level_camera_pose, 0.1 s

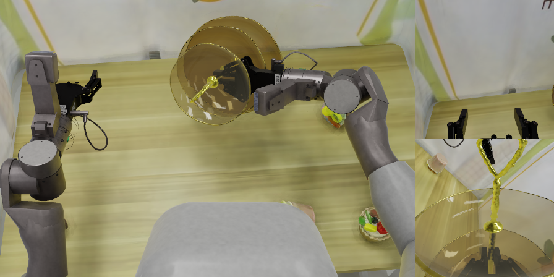R 22 842 666, -92 25 31, 0 -78 62, 8. L -262 805 638, 5 28 96, 100 -2 -5, 70. Camera 1047, 0 85 52, 100 0 0
R505710416408525531500422562008 L435701410505528596600498495070

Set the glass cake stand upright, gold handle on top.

R507709418408522531508432573000
